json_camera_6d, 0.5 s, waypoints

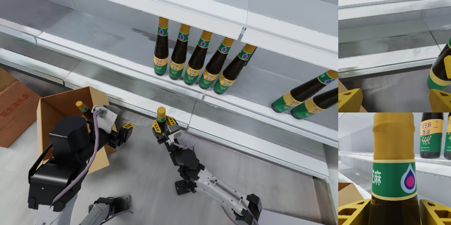R -33 33 573, -42 -90 14, 89 -36 29, 45. L -176 29 487, 33 -46 82, 88 47 -10, 65. Camera 905, 11 -46 -88
{"right": {"position": [-0.033, 0.033, 0.573], "rotation": [0.210, -0.241, -0.947, 0.885, -0.365, 0.289], "gripper": 0.045}, "left": {"position": [-0.176, 0.029, 0.487], "rotation": [0.339, -0.759, -0.556, 0.879, 0.466, -0.100], "gripper": 0.065}}

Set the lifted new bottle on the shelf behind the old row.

{"right": {"position": [0.011, 0.018, 0.513], "rotation": [0.228, -0.139, -0.964, 0.911, -0.318, 0.261], "gripper": 0.000}, "left": {"position": [-0.217, 0.014, 0.534], "rotation": [0.271, -0.843, -0.465, 0.942, 0.332, -0.052], "gripper": 0.066}}
